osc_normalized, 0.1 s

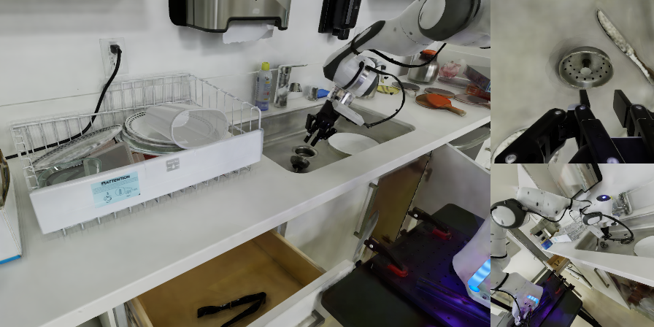R 671 -193 -29, 15 47 -87, 39 78 48, 31. Camera -29 705 499, 66 -55 -50, -61 -79 7

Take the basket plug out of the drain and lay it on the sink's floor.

[0.002, 0.001, -0.004, 0.000, 0.000, 0.000, 0.29]
